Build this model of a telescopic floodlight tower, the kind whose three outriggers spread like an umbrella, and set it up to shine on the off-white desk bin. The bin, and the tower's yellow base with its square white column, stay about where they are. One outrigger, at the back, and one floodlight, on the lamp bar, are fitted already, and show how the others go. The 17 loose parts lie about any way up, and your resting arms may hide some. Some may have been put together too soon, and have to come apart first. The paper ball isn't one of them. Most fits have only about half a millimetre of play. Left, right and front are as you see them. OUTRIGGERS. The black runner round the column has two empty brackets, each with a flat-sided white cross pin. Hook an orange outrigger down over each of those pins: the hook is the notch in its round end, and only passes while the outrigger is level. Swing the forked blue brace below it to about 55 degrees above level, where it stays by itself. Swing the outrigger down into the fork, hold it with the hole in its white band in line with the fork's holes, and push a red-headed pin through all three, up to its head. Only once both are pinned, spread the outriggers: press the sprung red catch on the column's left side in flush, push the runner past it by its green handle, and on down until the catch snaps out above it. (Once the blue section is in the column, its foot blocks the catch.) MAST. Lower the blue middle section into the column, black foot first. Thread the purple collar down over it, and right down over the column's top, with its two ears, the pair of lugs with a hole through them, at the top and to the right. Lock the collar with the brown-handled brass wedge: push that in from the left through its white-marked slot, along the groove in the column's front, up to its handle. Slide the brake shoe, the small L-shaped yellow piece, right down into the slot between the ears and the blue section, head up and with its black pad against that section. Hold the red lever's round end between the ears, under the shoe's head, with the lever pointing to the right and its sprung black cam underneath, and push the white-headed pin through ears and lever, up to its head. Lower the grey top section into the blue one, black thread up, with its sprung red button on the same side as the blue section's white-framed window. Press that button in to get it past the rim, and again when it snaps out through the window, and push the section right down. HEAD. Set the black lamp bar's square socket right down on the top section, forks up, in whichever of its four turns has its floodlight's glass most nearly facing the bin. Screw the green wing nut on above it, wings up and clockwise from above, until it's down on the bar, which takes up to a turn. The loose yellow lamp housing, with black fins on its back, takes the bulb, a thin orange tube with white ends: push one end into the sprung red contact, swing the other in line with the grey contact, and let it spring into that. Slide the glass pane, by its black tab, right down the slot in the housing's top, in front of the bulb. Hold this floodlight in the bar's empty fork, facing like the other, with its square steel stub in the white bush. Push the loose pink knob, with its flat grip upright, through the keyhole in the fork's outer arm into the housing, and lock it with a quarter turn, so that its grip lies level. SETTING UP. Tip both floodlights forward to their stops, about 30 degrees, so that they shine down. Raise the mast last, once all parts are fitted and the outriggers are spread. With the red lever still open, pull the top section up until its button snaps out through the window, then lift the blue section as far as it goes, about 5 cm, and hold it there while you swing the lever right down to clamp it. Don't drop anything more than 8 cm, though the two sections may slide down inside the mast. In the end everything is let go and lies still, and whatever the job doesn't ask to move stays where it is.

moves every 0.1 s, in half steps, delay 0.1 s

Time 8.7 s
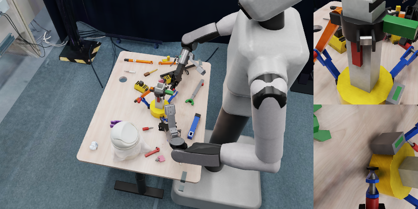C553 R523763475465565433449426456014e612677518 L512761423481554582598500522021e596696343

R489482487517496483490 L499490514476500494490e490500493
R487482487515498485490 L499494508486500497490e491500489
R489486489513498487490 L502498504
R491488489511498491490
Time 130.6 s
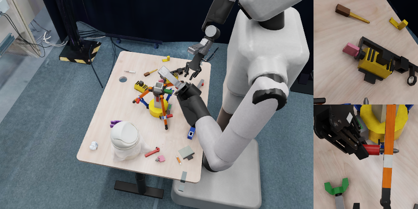C553 R544749483457575449426503567027e603628537 L532752466495574567566452558015e558696345

R478488500500504506500e612556480
R475490510502508504500e607558470
R483492519502508504500e595556463
R485496519502510502500e577552462
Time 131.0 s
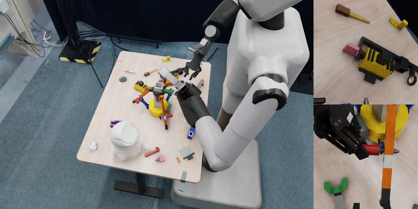C553 R544749483457575450426502568027e622638533 L532752466495574567566452558015e558696345

R482496521502510502500e557542466
R483492515500506504500e534526476
R485492511500504504500e515512489
R487494509
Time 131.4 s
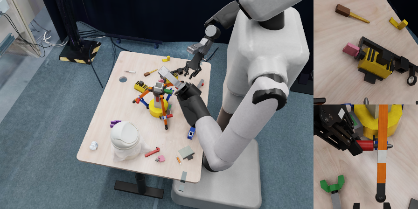C553 R544749485455576452429503570027e632644528 L532752466495574567566452558015e558696345

R489494507
R489494507
R489494507
R490496505
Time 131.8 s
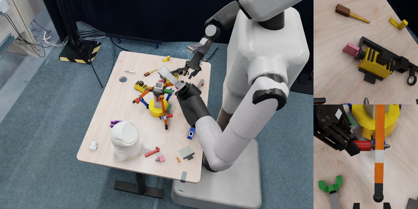C553 R543749485455576452429503571027e632645528 L532752466495574567566452558015e558696345

R490496505
R494496504
R496498504
R496498504
